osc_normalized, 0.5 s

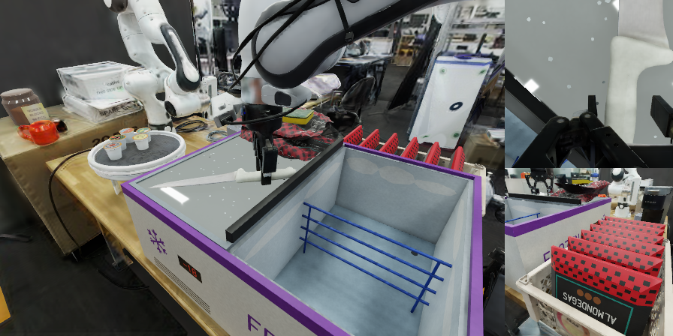R 618 314 260, 0 0 -100, 87 -49 0, 56. Camera 258 629 553, 68 -53 -50, -62 -78 -1

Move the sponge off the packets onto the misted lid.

[0.013, -0.029, 0.264, -0.009, 0.001, 0.096, -0.28]
